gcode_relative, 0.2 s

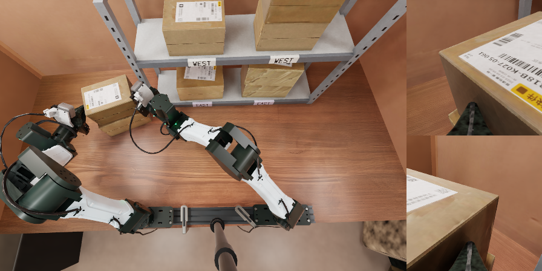R 449 287 171, 63 77 -2, 77 -63 9, 0. L 391 468 170, 94 -30 -17, -33 -94 -14, 0. Camera 50 10 786, 33 3 -94, -2 -100 -4

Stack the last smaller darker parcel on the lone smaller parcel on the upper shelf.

T1 G91 G1 X-3.9 Y0.8 Z15.9 A0.8 B-0.7 C0.6 S0.0
T2 G91 G1 X0.9 Y-7.8 Z10.2 A-0.7 B-0.7 C-2.2 S0.0
